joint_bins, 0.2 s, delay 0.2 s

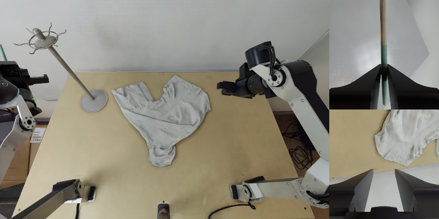R joints 16 92 100 -73 0 20, 353 -252 240, 41 11 -90, 5 99 15, 41. L joints 11 69 59 10 -28 30, 373 497 365, 79 61 0, -53 68 51, 8. Camera 41 3 702, 46 -1 -89, 0 -100 1

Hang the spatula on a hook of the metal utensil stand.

128 128 128 128 128 128 123 128 129 128 128 128 128 0
